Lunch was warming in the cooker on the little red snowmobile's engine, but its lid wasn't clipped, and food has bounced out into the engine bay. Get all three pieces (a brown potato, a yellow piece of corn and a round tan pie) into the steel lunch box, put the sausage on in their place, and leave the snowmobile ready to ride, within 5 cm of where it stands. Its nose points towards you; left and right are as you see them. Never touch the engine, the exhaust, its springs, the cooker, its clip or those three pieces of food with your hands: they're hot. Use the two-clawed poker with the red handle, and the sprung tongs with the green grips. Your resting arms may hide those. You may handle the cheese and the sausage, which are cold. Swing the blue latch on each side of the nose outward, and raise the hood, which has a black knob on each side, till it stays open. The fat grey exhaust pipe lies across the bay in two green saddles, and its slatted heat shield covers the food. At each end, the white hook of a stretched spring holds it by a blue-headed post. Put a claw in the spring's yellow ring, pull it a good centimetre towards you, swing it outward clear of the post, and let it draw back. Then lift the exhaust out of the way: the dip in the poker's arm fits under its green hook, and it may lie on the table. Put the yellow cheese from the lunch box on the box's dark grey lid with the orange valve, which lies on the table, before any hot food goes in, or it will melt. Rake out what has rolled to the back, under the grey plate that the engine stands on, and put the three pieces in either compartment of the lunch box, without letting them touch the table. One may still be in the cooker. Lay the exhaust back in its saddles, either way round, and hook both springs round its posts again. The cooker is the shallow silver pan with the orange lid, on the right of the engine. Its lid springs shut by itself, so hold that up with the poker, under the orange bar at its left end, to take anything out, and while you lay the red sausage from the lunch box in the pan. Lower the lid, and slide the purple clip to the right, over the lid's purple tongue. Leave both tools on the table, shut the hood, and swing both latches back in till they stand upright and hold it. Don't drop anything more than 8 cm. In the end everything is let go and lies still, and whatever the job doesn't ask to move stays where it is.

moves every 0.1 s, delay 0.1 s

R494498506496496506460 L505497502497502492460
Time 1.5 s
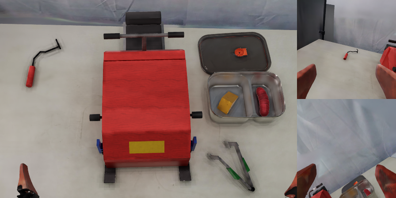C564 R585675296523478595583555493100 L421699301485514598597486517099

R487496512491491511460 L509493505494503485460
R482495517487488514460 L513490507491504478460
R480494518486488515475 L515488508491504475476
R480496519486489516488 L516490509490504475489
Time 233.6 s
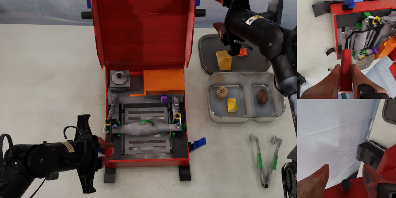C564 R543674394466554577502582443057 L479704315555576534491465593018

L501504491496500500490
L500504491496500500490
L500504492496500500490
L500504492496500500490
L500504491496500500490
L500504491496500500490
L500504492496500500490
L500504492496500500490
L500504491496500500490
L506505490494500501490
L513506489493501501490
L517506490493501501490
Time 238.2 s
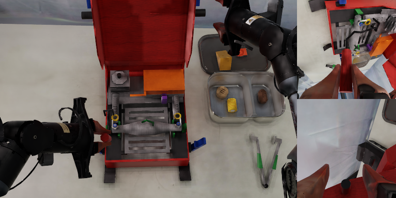C564 R543674394466554577502582443057 L478695320555578530491470595018

R485499501501500501500 L467478487
R488499502 L475482486
R489501503 L473494494502503504500
R488501503 L469505503504502508500
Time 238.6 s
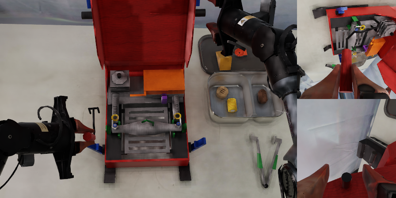C564 R538673393464554577502582443057 L469690318554578532490468594018

R488501503 L464511508506502510500
R487500502 L469522512506503512500
R485500502 L475530517507505514500
R486500502 L481532521507505514500
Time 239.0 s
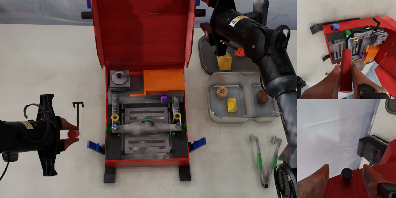C564 R534673393465554577502582443057 L460693322548580537495461592018

R492501503 L479535523508505516500
R497501503 L478536523509506517500
R501501503 L481529518508505514500
R502500504 L481529517508506515500
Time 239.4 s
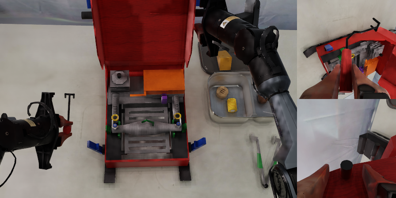C564 R530673393464554576502582443057 L453703329537582543507452587018

R502500504 L479530518509508517500
R502500503501501500494 L477533519510510520500
R502501503500501500494 L476533518510511521500
R502501503500501500488 L478531515510512521500
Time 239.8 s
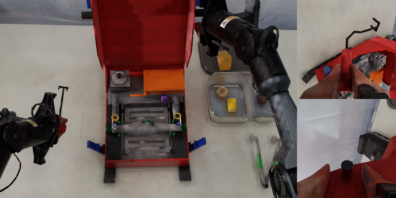C564 R530673393465554577502582443053 L447712335527583549522445580018

R502501503500501500488 L479529514510512521500
R502502503500500500488 L481527512509513521500
R502502502500500500488 L483525511509514521500
R502502502500500500488 L485523509509515521500
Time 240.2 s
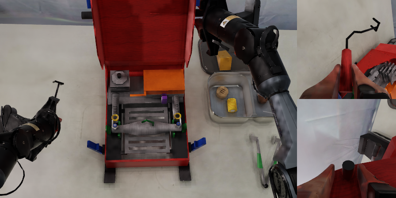C564 R530673393465553577502583444036 L441721339516581556544443570018

R502502502500500500488 L487522507508515521500
R502502502500501500488 L489521506508516520500
R502502502500501500488 L491520505508516520500
R502501503501501500488 L494518504508517519500
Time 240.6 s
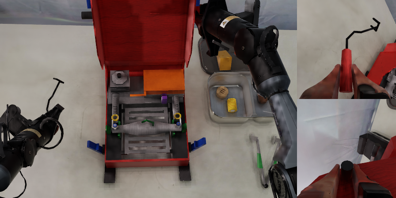C564 R530673393465554576503582443020 L436728341509578562565449556018

R502499503501501501490 L495516503508517519500
R503500492498500500494 L497515501508517519500
R504501480495500500494 L499514500508517518500
R504502469492500500494 L501513499507517517500
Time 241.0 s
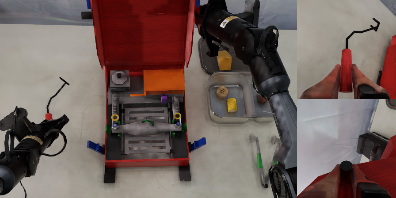C564 R530674392465555576503582442019 L434733342505573568583459538018

R505503463491500499504 L503512498507518517500
R505507459489500499500 L506510497508519517500
R505510456489500499500 L507509496508518516500
R505509467491501499500 L506506496506513512500
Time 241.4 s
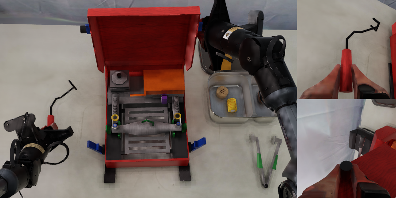C564 R530674381464561570502576435019 L434737342506568573594472518018

R505513467491501499500 L508505495506514511500
R505516465491501499500 L510506494506515512500
R505514472493500499500 L509506494504513509500
R503518471492500500500 L509508494505513509500
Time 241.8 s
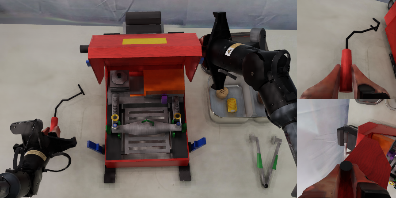C564 R530677369464568564502569428019 L436738340509564577599484502018

R502521469491500500500 L510511493505513509500
R502518475492501500500 L509510494504511508500
R502522475492501500500 L504519496503506505500
R502525475492501501500 L500530497501501501500
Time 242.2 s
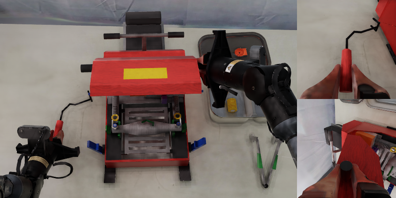C564 R531683360464574558503562422019 L438741339513561579599492490018

R503532474492500500500 L500528500501500500500
R503535476492500499500 L500519504502500500500
R502524485495500499500 L501509504
R502525490495500499500 L501504503
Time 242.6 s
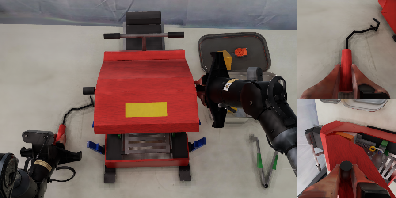C564 R531694351465580548503553415019 L438749339513560579599493489018

R502529491495500500500 L501503500
R502530492495500500500 L501503500
R505536494493500499500 L501503500
R507540496492501499500 L501502499
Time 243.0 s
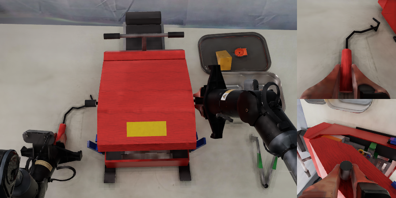C564 R531703347465583543503547412019 L438749340513559580599493489018

R507530498494501499500 L501502499
R506530501494501499500 L501502499
R506531502494501500500 L501502499
R505530505494501500500 L501502499500500500524
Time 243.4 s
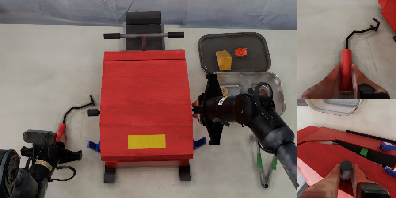C564 R531713346465587536503539408019 L438749340513559580599493489018

R505526509496501500500 L501502499500500500524
R505515508 L500502500500500500515
R505506506 L500501500
R505501505
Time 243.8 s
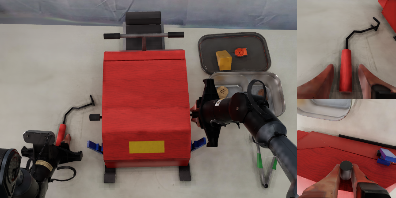C564 R531721346465589531503534406019 L438750340513559580599494489041

R505499505
R505499505 L502490499500500499500
R505499505 L503481499500501498500
R505500505501501500537 L501472499
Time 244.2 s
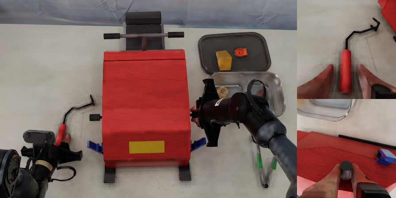C564 R531722346465589531503534406019 L438748340513558580599494489041

R505499505501501500537 L498469498498499499500
R503499504501501500526 L497473497
R501500502500501500507 L497477498
L498481498
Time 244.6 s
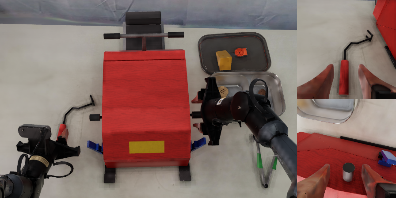C564 R532721347466588532503535406054 L438739340513558580599493489041

L499481499
R510501498 L499487499
R517502496498500500500 L499493499
R521503493 L499497499
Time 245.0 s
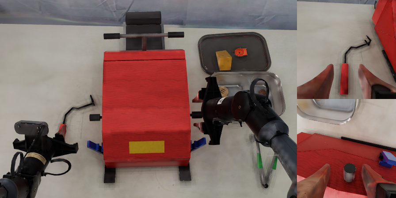C564 R533721348466588532502535406054 L438734340513559580599493489041

R514503491 L499498500
R510503491497499501500 L499499499
R509503493497499501500 L499499499501500500500
R508503493
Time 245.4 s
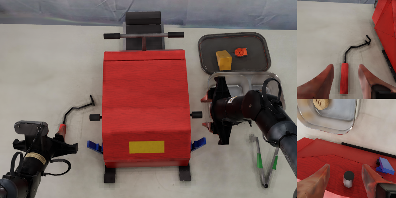C564 R538721348466588533503536407054 L438734340513559579599493489041

R508503493
R507503493
R508503493 L499500498
R508503493
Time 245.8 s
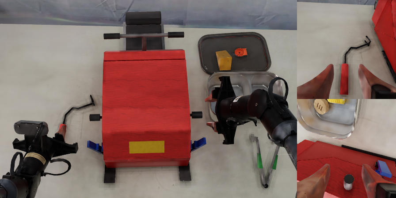C564 R541721348466588532503535407054 L438733340513559580599493490041

R506503493
R503503493
R500504494498500500500
R499504495
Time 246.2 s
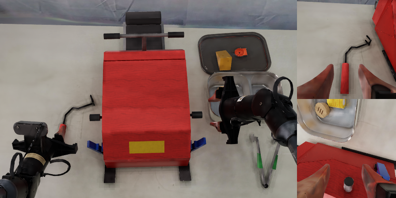C564 R543721348466588532503535407054 L438734339513559580599493490041

R500504495
R499504495
R499504495
R499504495
R499504495
R499504495
R500504495
R500503496
R499501497
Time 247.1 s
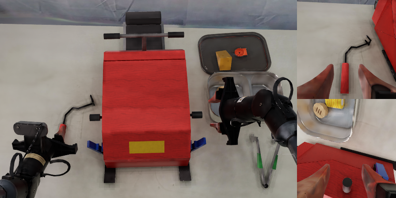C564 R543721348466589532503535406054 L438734339513559580599493489041

R499501498
R499501498
R499501498
R499501498
R499500498
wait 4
R500504484493500504494 L498503501496495496494
R500507469487500508494 L495505503493489491494
R500506470488500508488 L496505503493490491488
R500508468487499508488 L495506503491488489488
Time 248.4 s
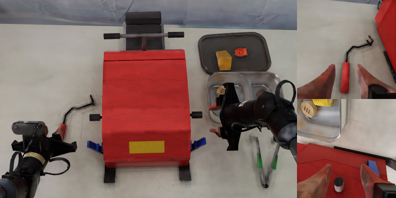C564 R543723342462589524501527404048 L437734340511561579599488495034

R501510465487498508488 L496506502490486488488
R501508474490498507488 L497505502492489490488
R501516484494499504488 L498505501491488490488
R502525495497500502488 L499506501490488488490
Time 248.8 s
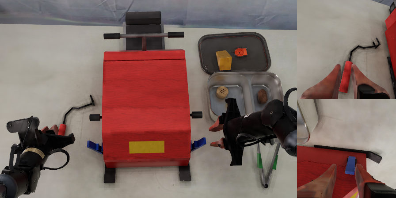C564 R543727332455589512501514401030 L435736340507566575597478510015

R503522499498500501488 L500506500488486486492
R503515502499501500488 L501506499488485485494
R495500505502500500489 L502506498488484485500
R487492506503500500491 L503505497488484485500
